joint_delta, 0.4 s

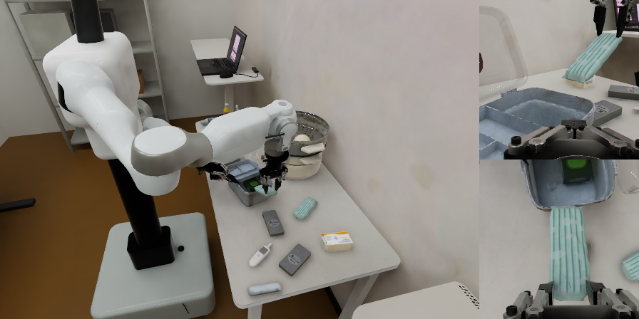R joints 11 33 -48 86 -2 -20 -83, 512 -292 183, 2 10 -99, 99 16 3, 38. L joints 60 -70 21 -93 -12 1 -10, 425 -126 98, 74 -64 -20, -65 -76 0, 0. Camera 268 -931 822, 16 79 -59, 98 -20 0

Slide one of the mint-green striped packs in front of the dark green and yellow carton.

R584582396516481476482486 L500500500500500500500501
